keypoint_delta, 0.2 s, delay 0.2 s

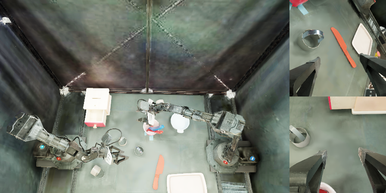R -41 1083 420, -80 60 3, 2 -4 100, 49. L -108 1085 193, 88 46 11, 44 -70 -57, 61. Camera 1233, 0 89 45, 100 0 0

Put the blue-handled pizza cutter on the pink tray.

R537483528509483457472474442 L500500500
